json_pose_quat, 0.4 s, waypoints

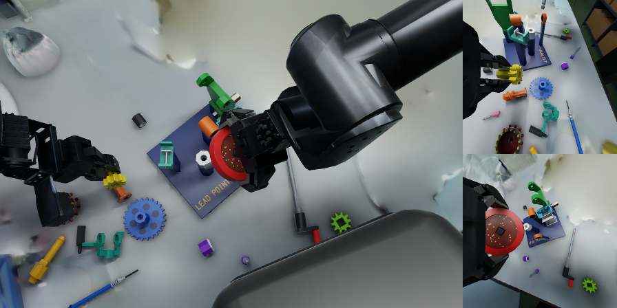R 314 -21 267, 17 33 -93, -99 3 -17, 96. L 407 218 143, -17 -42 -89, -3 91 -42, 22. Camera 164 42 907, 23 -9 -97, -36 -93 0
{"right": {"position": [0.314, -0.021, 0.267], "rotation": [0.181, -0.693, 0.695, 0.059], "gripper": 0.096}, "left": {"position": [0.407, 0.218, 0.143], "rotation": [0.084, -0.004, -0.972, 0.218], "gripper": 0.022}}

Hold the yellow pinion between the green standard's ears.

{"right": {"position": [0.311, -0.029, 0.257], "rotation": [0.229, -0.649, 0.722, 0.071], "gripper": 0.070}, "left": {"position": [0.420, 0.181, 0.176], "rotation": [0.052, 0.018, -0.959, 0.277], "gripper": 0.000}}
